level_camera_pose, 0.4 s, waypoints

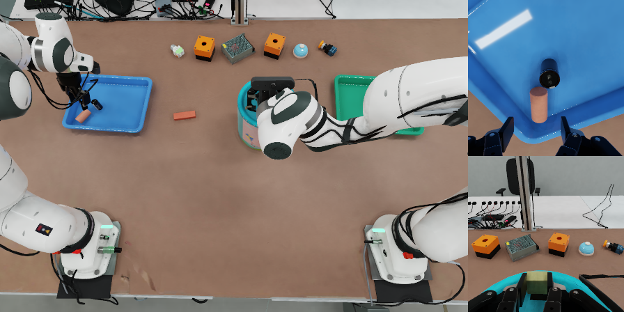R 95 802 577, 0 43 90, 100 0 0, 29. L -630 942 587, -19 94 -28, 83 0 -56, 63. Camera 1024, -2 93 36, 100 2 0
R524700394500543590600500500029 L342735397481594472583500444063

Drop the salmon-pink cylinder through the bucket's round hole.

R525701393504544590600500496000 L342735397480594472583500444062
